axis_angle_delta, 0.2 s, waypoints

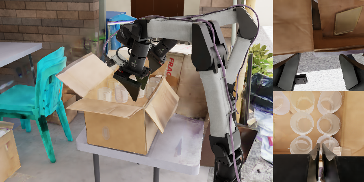R 350 -252 254, 68 -9 -73, -1 -99 11, 5. L 336 32 267, 29 -9 -95, -7 -100 7, 87. Camera 72 996 693, 25 -89 -39, -96 -27 -1

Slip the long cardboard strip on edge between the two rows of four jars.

right position: -0.8 -2.4 1.2; rotation: -0.85 -0.50 0.16 9.7; gripper: 1.0
left position: 1.5 -3.1 -1.4; rotation: 0.28 -0.43 0.86 1.5
